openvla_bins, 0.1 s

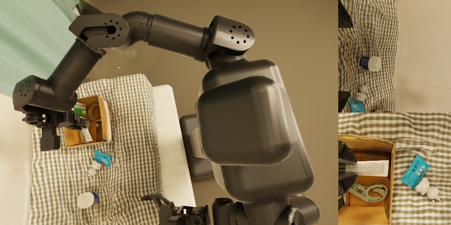R -369 56 773, 19 29 94, -96 23 12, 17. L -122 390 706, -97 7 24, -2 -98 22, 94. Camera 953, 0 -22 -97

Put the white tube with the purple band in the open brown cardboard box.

131 130 139 129 129 123 13 128 128 128 128 128 128 255
